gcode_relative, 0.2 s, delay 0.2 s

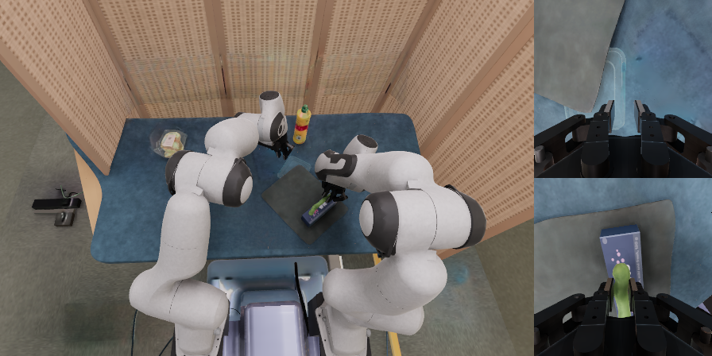R 416 -223 93, -13 20 -97, -84 -55 0, 17. L 621 -47 78, -12 -20 -97, 50 84 -23, 24. Camera -102 42 1176, 48 -2 -87, 0 -100 2

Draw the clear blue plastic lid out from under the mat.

T1 G91 G1 X-1.1 Y-0.9 Z-7.9 A0.0 B0.0 C0.0 S0.0
T2 G91 G1 X-3.0 Y-2.1 Z-15.1
